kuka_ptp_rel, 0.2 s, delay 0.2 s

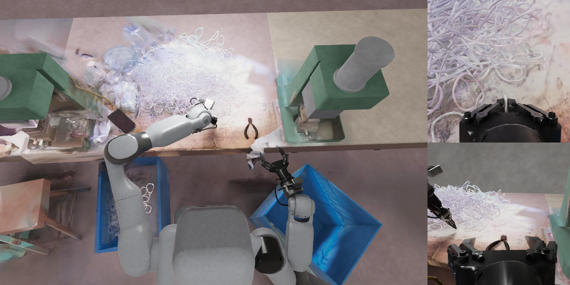R joints -98 65 71 136 38 -34 -27, 415 -310 144, 92 29 -25, 29 -96 -2, 88. L joints -41 -76 86 -76 -139 34 -34, 645 -50 23, 42 -21 -88, -45 -89 0, 4. Camera 79 -38 1154, 35 -1 -94, -3 -100 0

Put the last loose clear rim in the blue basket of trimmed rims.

L: PTP_REL {A1 -2.63, A2 1.87, A3 1.66, A4 -3.25, A5 -1.03, A6 -0.74, A7 0.29}
L: GRIP(0.0)
